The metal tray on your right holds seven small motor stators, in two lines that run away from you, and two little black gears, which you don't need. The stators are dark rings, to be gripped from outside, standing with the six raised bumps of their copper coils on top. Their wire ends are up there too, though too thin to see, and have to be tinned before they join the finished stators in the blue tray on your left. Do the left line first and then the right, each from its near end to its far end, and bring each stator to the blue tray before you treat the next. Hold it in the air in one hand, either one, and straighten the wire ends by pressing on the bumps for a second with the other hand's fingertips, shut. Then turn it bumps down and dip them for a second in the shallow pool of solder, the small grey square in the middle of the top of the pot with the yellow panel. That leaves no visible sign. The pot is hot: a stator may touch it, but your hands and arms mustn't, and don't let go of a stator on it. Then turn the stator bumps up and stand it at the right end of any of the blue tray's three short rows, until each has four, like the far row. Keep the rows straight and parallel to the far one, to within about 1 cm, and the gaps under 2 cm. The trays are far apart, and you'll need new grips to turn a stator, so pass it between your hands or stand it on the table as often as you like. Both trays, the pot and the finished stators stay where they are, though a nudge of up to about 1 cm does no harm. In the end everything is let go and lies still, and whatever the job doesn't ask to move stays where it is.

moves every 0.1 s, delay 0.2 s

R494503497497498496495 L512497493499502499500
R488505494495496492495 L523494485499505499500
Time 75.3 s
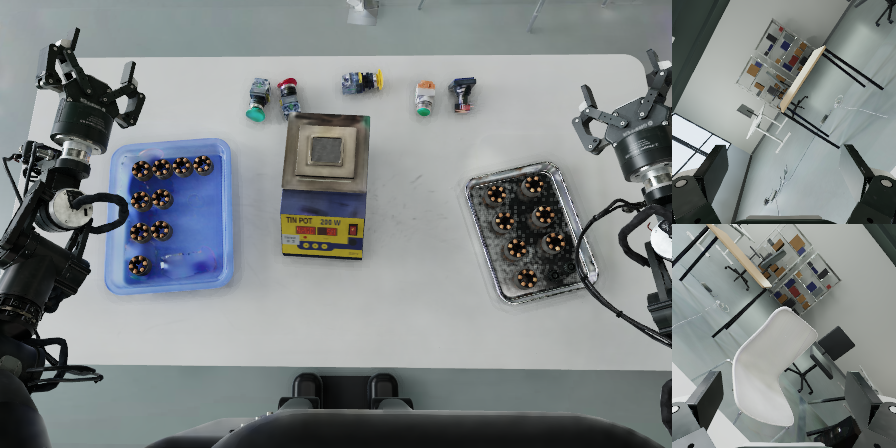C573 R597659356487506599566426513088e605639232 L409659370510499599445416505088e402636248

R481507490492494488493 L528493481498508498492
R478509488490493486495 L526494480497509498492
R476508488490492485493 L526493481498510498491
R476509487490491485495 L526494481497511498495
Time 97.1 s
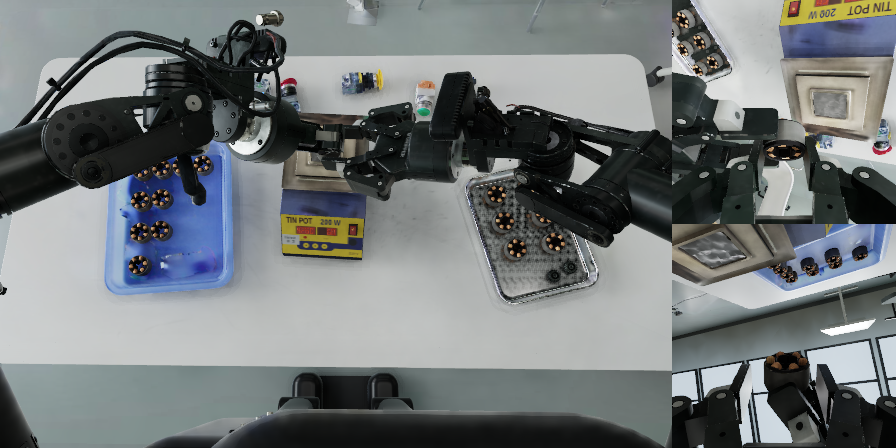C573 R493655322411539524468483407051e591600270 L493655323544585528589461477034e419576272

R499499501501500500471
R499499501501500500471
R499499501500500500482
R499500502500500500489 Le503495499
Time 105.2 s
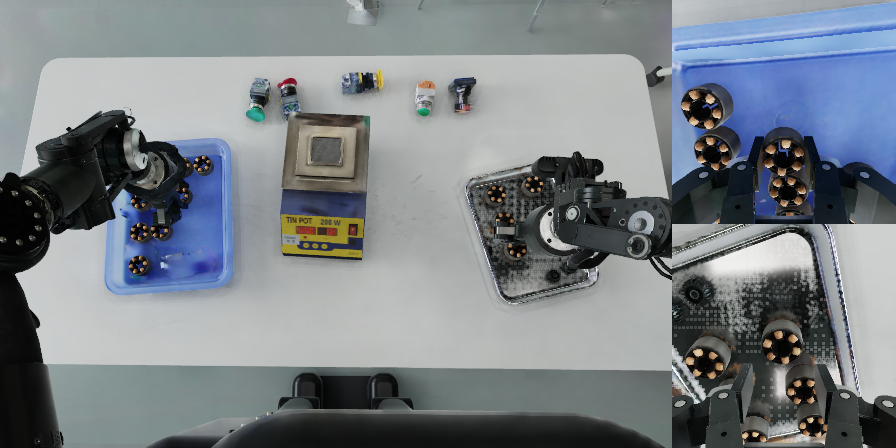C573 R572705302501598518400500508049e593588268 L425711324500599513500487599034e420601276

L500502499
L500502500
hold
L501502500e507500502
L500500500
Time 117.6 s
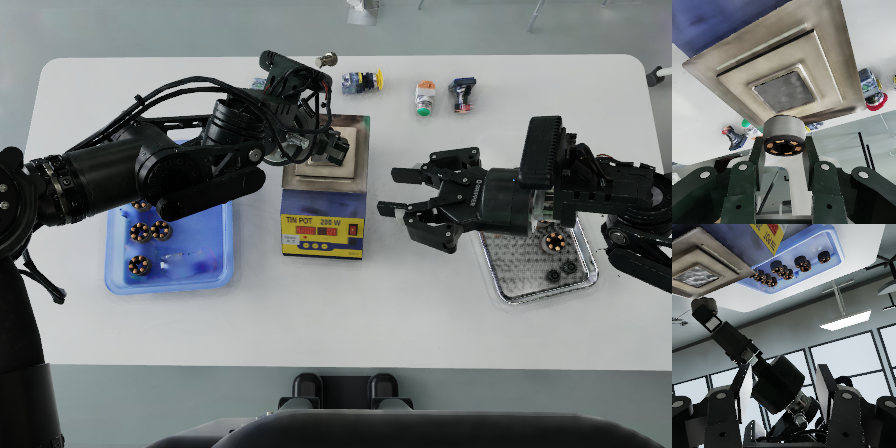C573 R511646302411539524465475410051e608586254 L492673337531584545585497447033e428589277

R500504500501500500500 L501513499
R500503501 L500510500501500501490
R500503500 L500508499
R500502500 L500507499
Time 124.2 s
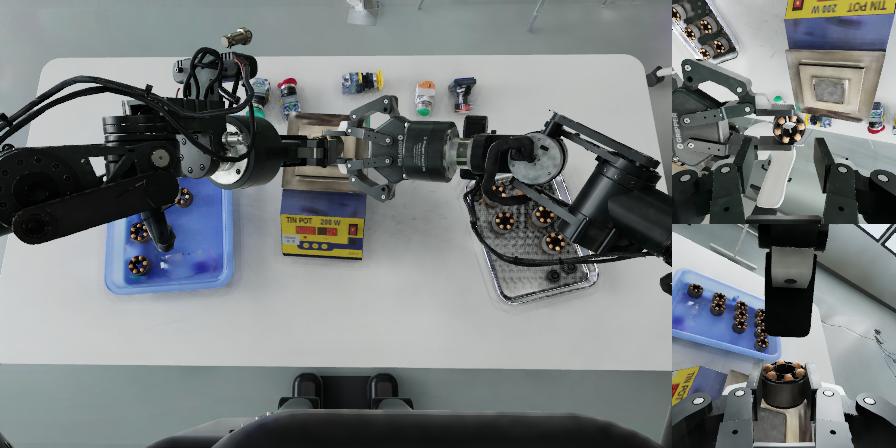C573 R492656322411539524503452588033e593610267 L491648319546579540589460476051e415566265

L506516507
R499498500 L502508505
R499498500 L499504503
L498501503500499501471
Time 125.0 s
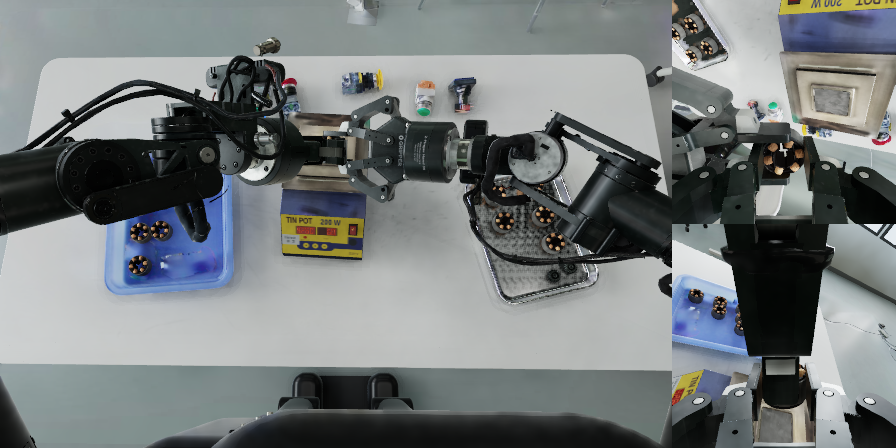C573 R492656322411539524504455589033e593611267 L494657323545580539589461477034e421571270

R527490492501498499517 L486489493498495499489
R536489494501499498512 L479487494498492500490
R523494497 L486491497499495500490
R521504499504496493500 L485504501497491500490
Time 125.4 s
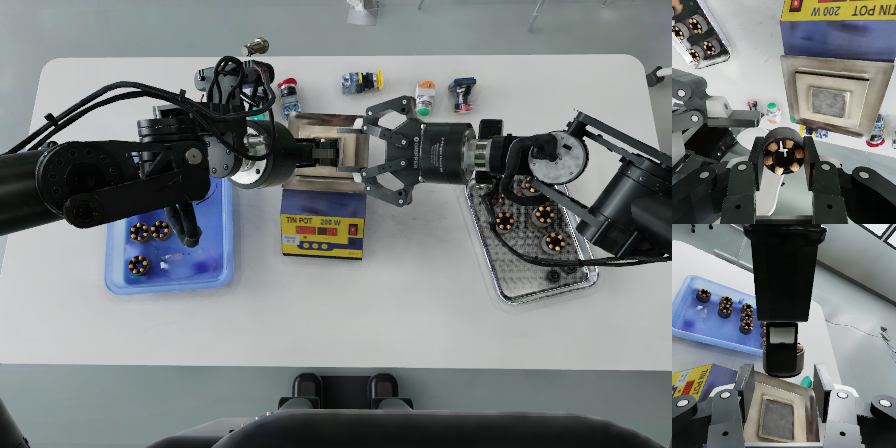C573 R498654320411540523502454589048e597608265 L491655320544581539590460482034e419570268

R525513497506491487500e502481501 L479516503494484499490
R531518501507491485500e500478503 L475521502493481499490
R529517501508490485500 L475521502492481500490
R528517500508490484500 L476521502492481500490e502503503
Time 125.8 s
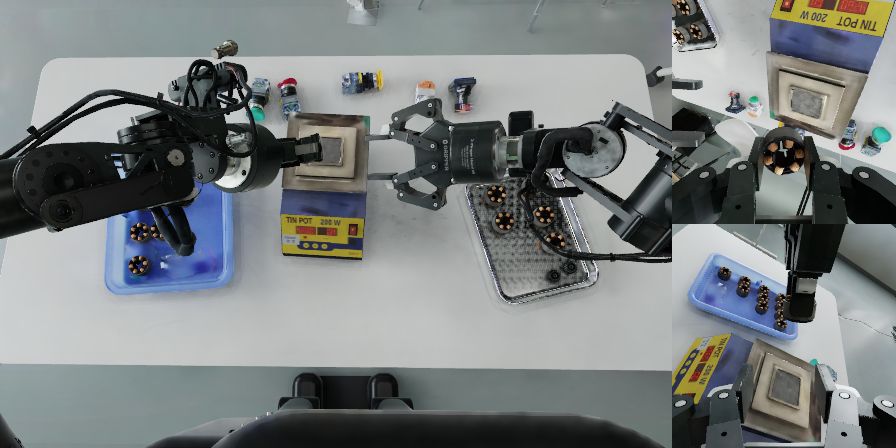C573 R508656318415549517489450586049e600603263 L485657321539582541591458499034e416569267

R528517500508490484500 L476520503493481499490e503502503
R528517500507490485500 L476520503493482499490
R528518500507490485500e494480504 L476520504493482500490
R528518500507490485500e492478505 L475521503493481500490
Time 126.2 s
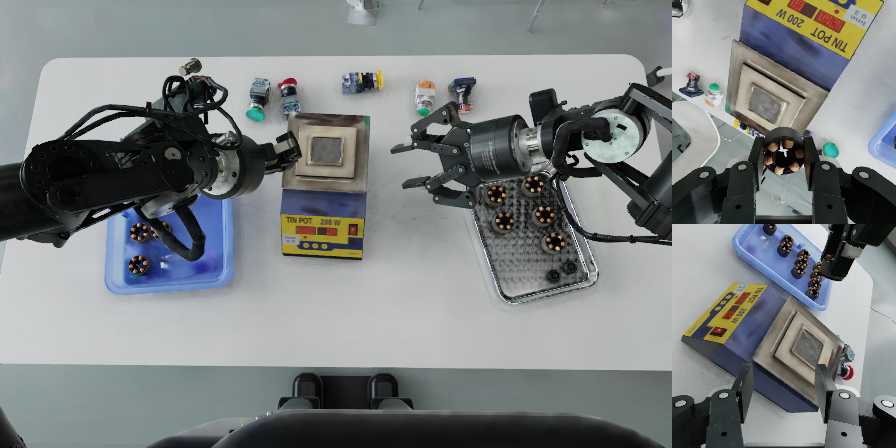C573 R519664317425565511464446576049e600597264 L476665321529586541586458528034e416571268

R528516501508490485500 L476520502493481499490
R527516500508490485500 L476520502492481499490
R527517499507490485500 L476520503492481499490e505506504
R527516499507490485500e492484503 L476520503493481500490e506505505
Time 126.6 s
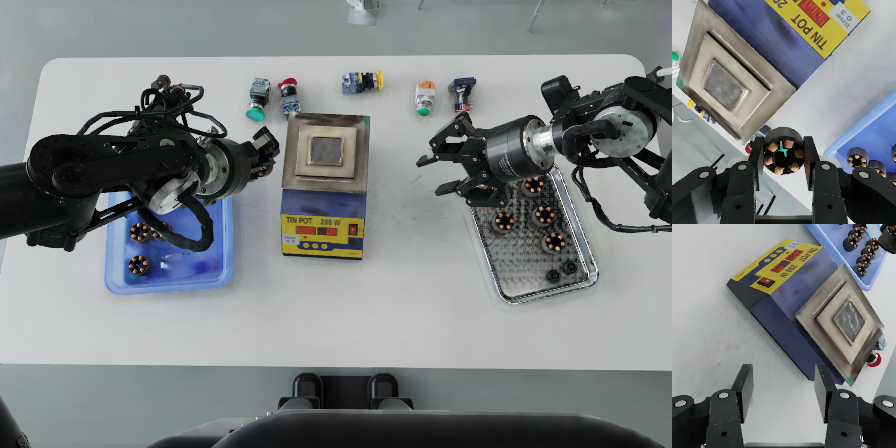C573 R530671316439579508442449564049e597591265 L466673322519590538574461554034e416575270

R526517499507490486500e491483503 L476519503494482500490
R526516499507489485500 L476520502493482499490
R526516498507489485500 L475521501492481499490
R526517498507489485500 L476520502492481500490
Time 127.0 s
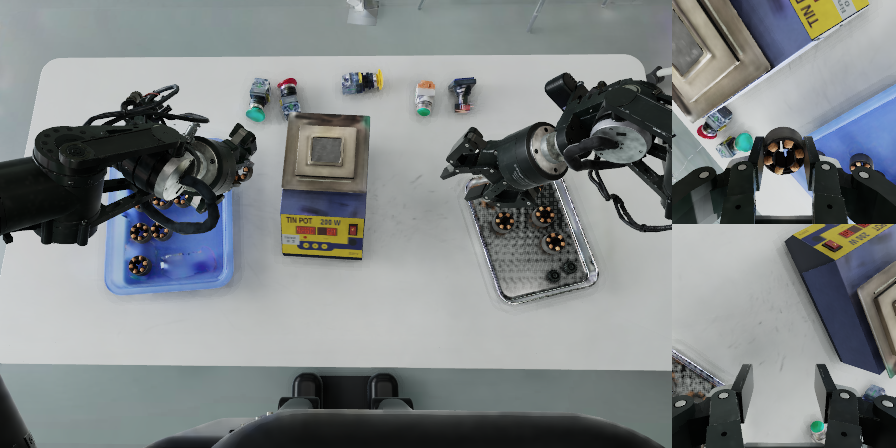C573 R542679316456590509424458549049e595587266 L457680323511594533556467576034e417578272

R526517498507490486500e494491502 L477520502492481500490e507510506
R526517498507490486500e492491503 L477520502493481499490e507510506
R526516498507489485500 L476520502493482499490
R523519498507490486500 L477525501493483499490
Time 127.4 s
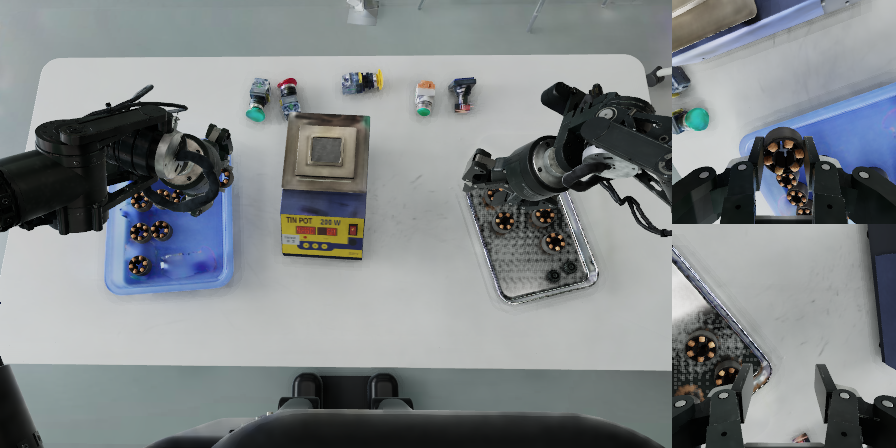C573 R553686315475596513410472532049e594584266 L448688324505597524532475591034e417584273

R521522498506491488500 L478529501494484500490
R515519497503494491500 L484524499495488500490
R511518497502496493500 L489522498496493500490
R509518499502496494500 L492520499498495500490e509513504
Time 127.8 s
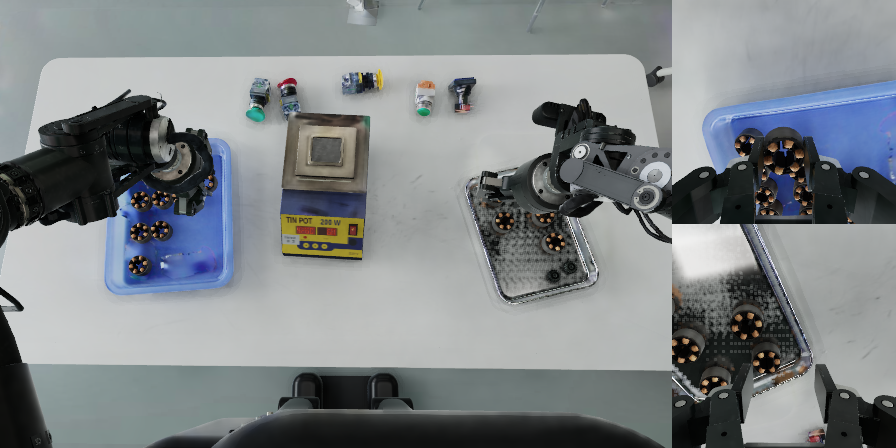C573 R562693315491598520402487517049e592585268 L440698325501599517510483598034e419591275

R508517497501496495500 L494519498498496500490e509511504
R507513499502497496500 L494514500
R506511499502498497500 L496512499499498500490
R505509498e493502504 L496510498
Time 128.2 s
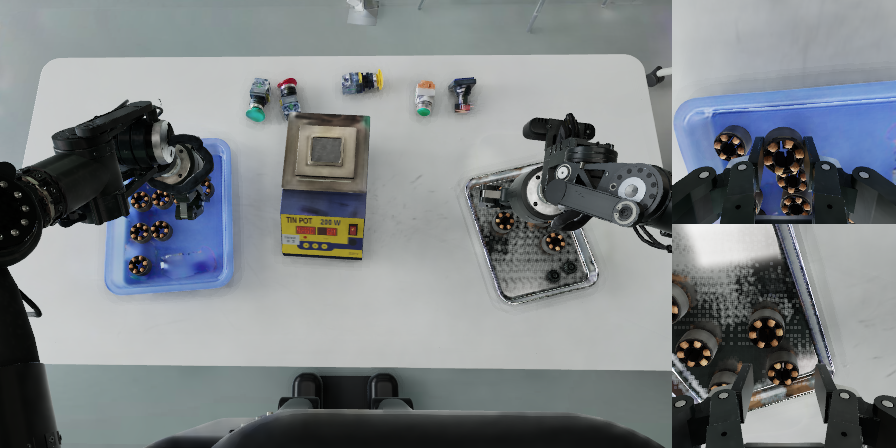C573 R566699315498597522401495512049e590587269 L437705325501599514503486599034e421597276

R504508498500499498500e493501504 L497509498499498500490
R504505502501498497500 L497508499
R504506502502498498500 L497508499499498500490
R505507500501499498500 L497507499e508505502
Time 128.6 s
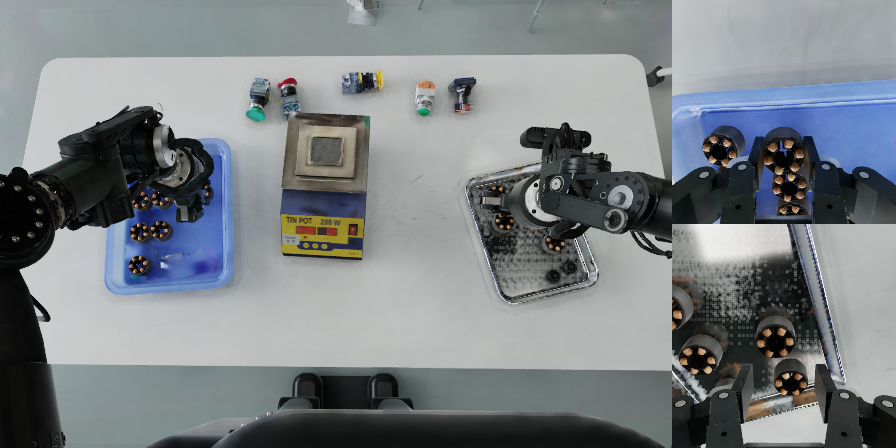C573 R567703314500597523400497510049e588589270 L436709325500599514501486599034e422600277

R504506498 L499505499e508502502
R502503500 L498501501
R502501500
R502500500
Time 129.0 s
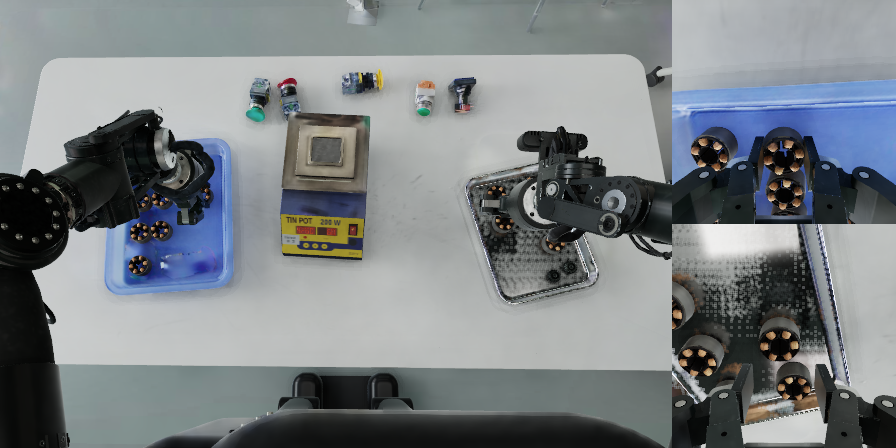C573 R568704314501597524400499508049e588590271 L435711324500599513500487599034e424601277

R502500500
R502500500
R502500500
hold
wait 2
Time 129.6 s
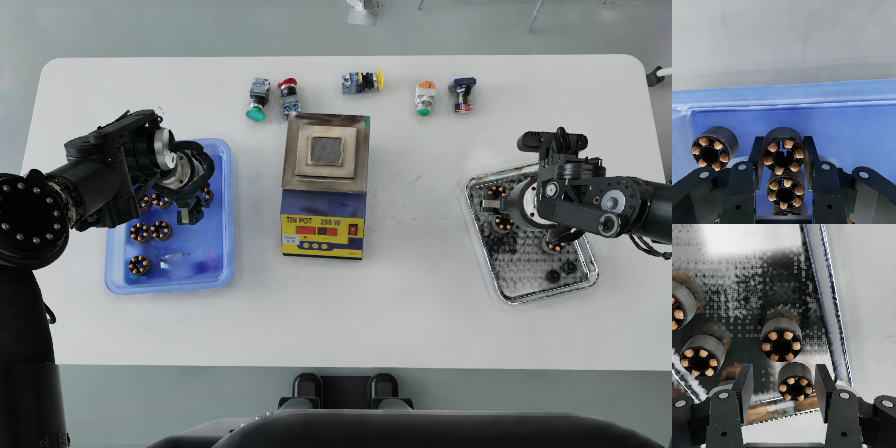C573 R568705314501597525400499508049e588590271 L435711325500599513500487599034e424601277

hold
R501508496 L500500500499500500514
R501515492 L500500500499500500511
R499519490 L500492500500500500508
R498518493 L500483499
R499513497 L503471500501500498500
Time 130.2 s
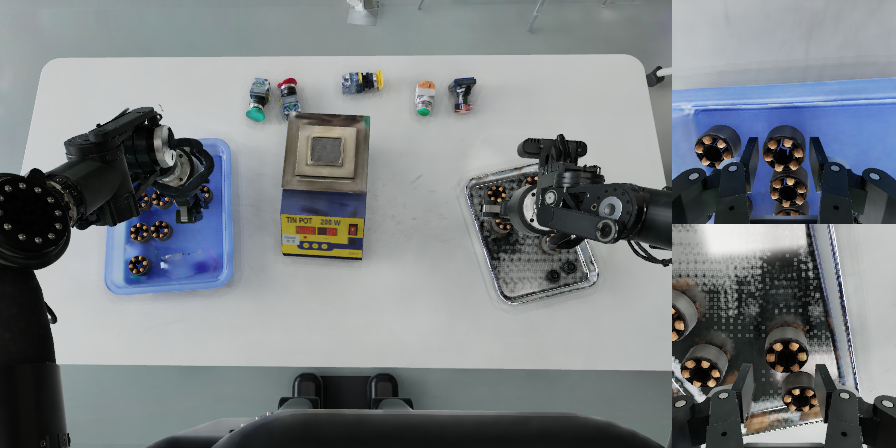C573 R569708313502597525400500508049e588592271 L435711325500599512500488599044e424600277

R499508499 L508466499501501495500
R499504500 L506474500501501496500
R499502500 L514478498503502492507e493478495
L524478493504504488507e488478492
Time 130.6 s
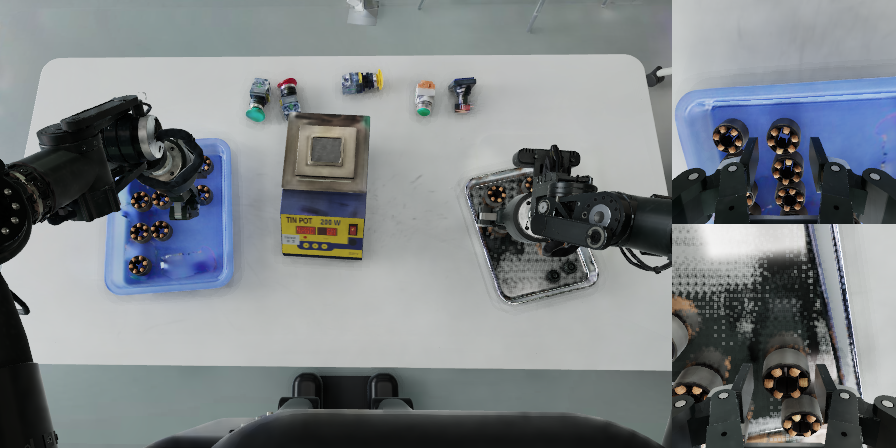C573 R569712312502597525400500508049e587596272 L436701324504599513500487599044e420592276

L519481494503503490505
R499501500500500500473 L520481494503503489500
R499500500500500500473 L525479493504504487500
R499500500500500500483 L520482495503504490500
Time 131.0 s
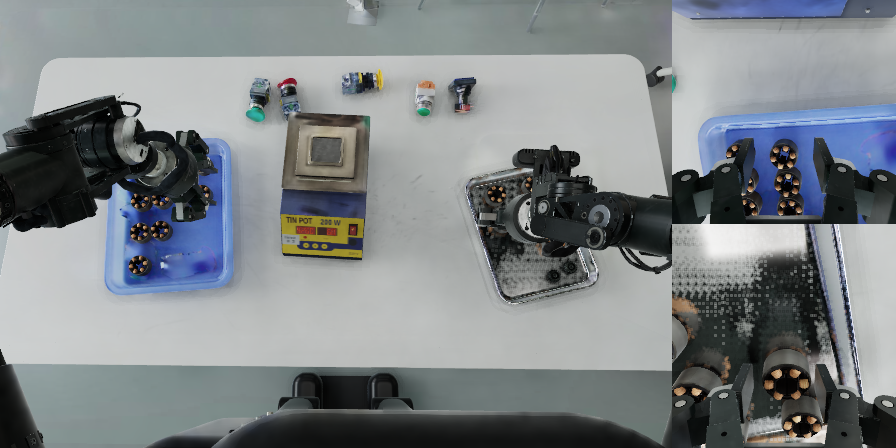C573 R569713312502597525400500508044e587596272 L445693321519597517502483598051e416585273

R499486500500500500488 L522481494504504489500
R499471500500500500488 L529476492505505485500
R496462501502499503488 L527476492504505485500
R492462500504498505490 L521480494504504488500
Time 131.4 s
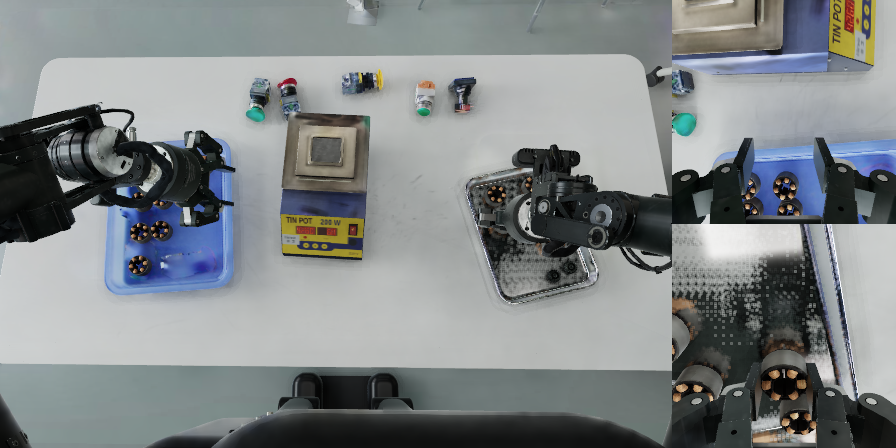C573 R568709311502597524400500508035e588593271 L455685318537591520504477597051e410582269

R490462500504497506490 L520482494503503489500
R493476501503498504490 L513488496502502493500
R486474499505497509490 L517485495503503491500
R476465495507494514490 L528478491504505486500
